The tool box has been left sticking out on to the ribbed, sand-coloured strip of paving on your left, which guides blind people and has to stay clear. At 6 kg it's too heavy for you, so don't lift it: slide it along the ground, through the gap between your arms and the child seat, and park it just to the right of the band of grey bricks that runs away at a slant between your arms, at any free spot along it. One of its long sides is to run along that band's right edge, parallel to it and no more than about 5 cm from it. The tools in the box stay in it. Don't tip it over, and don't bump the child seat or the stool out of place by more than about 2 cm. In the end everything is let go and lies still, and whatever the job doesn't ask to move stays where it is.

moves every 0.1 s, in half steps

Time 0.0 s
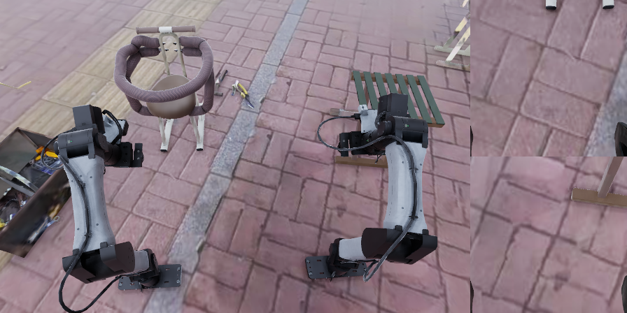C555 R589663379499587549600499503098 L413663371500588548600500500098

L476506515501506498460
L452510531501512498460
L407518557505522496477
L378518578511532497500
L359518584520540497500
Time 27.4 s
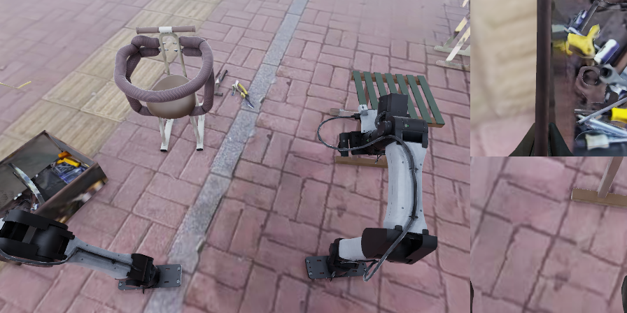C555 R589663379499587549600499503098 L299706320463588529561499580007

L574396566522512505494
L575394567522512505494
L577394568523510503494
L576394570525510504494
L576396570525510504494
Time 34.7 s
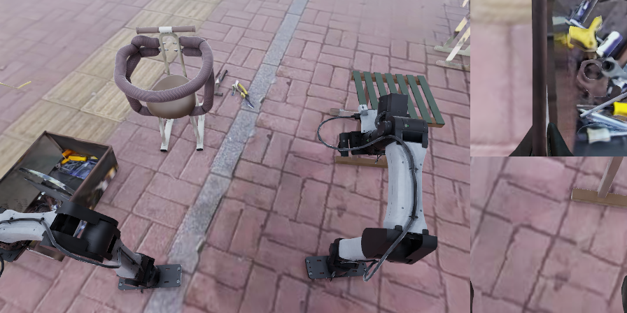C555 R589663379499587549600499503098 L332705319461591513535501594007

L561426598534522509494
L560426600535522511494
L560426600535522511494
L560426602536522512494
L555426601536522512494
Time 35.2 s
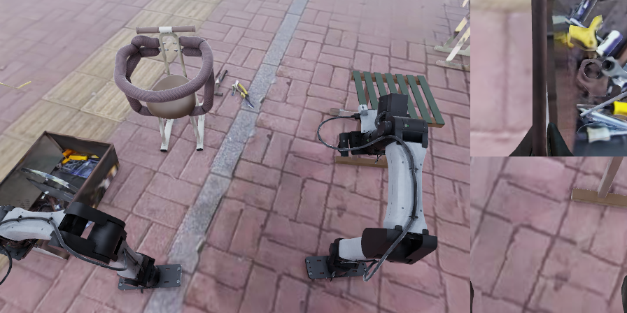C555 R589663379499587549600499503098 L337705320461591511531501595007

L552426602535524514494
L528448571526516511494
L502470539518510509494
L485484519511508508494
L473496499505504507494
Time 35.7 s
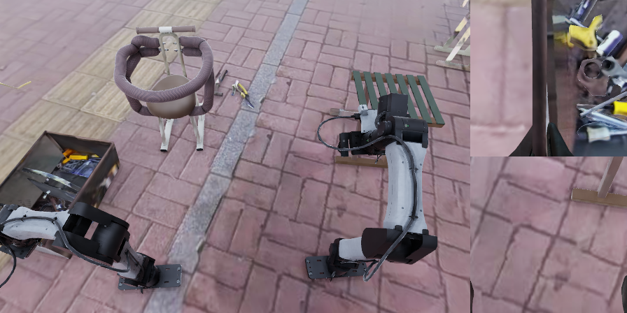C555 R589663379499587549600499503098 L339705321461592511530501596007

L474496502505504507494
L474496507505506507494
L475496505502506510494
L475496505502504510494
L475496505502504510494
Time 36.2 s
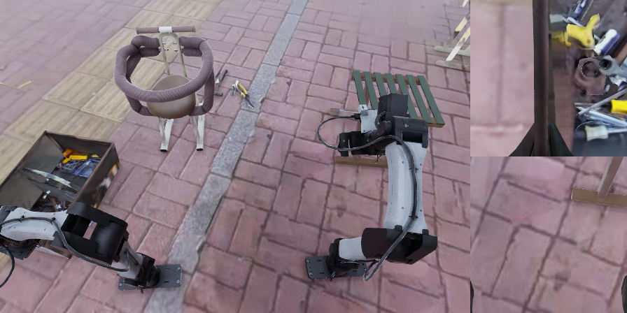C555 R589663379499587549600499503098 L339705321463592513530499595007

L475494505502504510494
L475496505502504510494
L475496505501504512494
L475494505501504512494
L474494507501504512494
L475494505501504512494
L475496505501504512494
L474494507501504512494
L475496505501504512540
L475496505501504512540
L480496503500504509540
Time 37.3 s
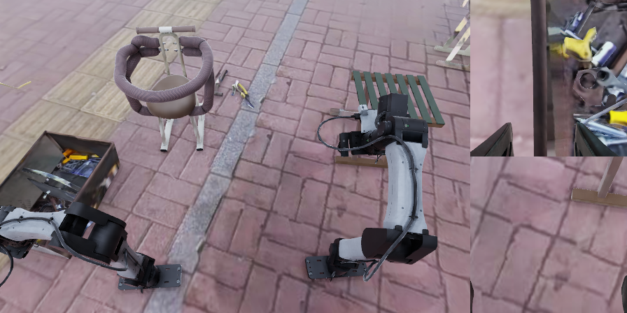C555 R589663379499587549600499503098 L335705322459590515531498595047

L496498498496502503514
L505500496496502500508
L506500494
L508502493
L508502493494502499500
L508502493494502499500
L515474492494500494500
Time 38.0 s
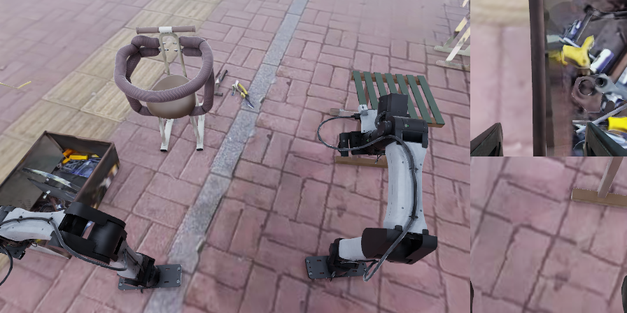C555 R589663379499587549600499503098 L334704322458589516531497595057

L523446492493498492500
L527404505494504490500
L537382515491510486500
L545414556490532485500
L553460593488552485500
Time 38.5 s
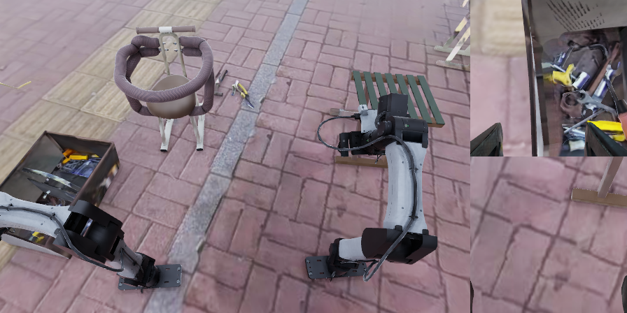C555 R589663379499587549600499503098 L331681328453586520537498593057

L563508617484566483500
L558520621484572487500
L556512620487574495500
L555502622489574503500
L562500623490576506500
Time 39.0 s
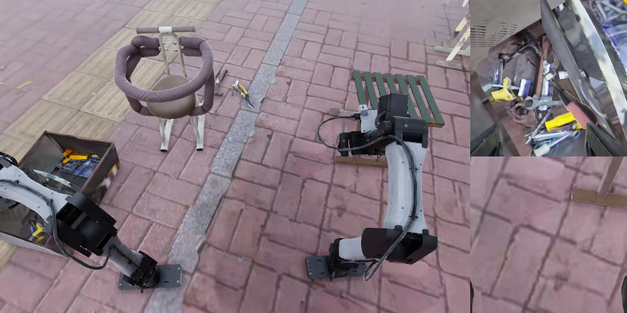C555 R589663379499587549600499503098 L339681355468588534573500568057

L568504624490576506500
L574508621491576509500
L582510618493576510500
L590510613494574511500
L591508614498574512500
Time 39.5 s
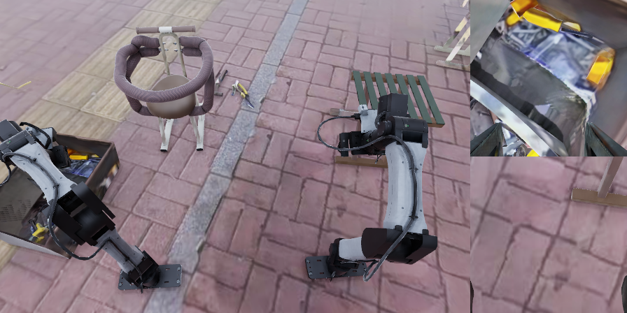C555 R589663379499587549600499503098 L353682382482587546596506527057

L599510613500576513500
L605514610500576513500
L600520593500568513500
L593524576501560512500
L569528550501546512500
